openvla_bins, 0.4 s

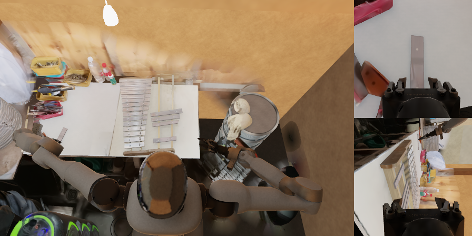R 138 145 1292, -86 -29 42, -21 -54 -81, 74. L -819 161 1445, 4 19 98, 97 21 -8, 52. Camera 1385, 2 -47 -88

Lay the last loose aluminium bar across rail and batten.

128 128 128 128 128 128 188 128 129 129 127 128 129 132
